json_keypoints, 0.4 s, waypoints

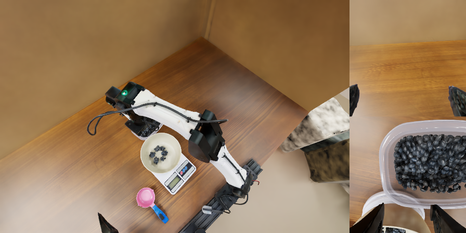R 421 -90 123, 0 1 -100, 21 -98 -1, 45. L 244 240 167, 99 -7 -11, -8 -100 -5, 96. Camera 144 -32 766, 33 -28 -90, -64 -77 0
{"right": {"points": [420.7, -90.8, 243.4, 414.0, -58.3, 123.5, 428.0, -121.8, 123.2]}, "left": {"points": [125.2, 248.1, 180.5, 239.7, 181.9, 163.9, 248.6, 297.4, 169.6]}}

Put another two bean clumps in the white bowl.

{"right": {"points": [425.7, -95.5, 236.5, 418.5, -62.8, 116.6, 431.9, -127.4, 116.3]}}
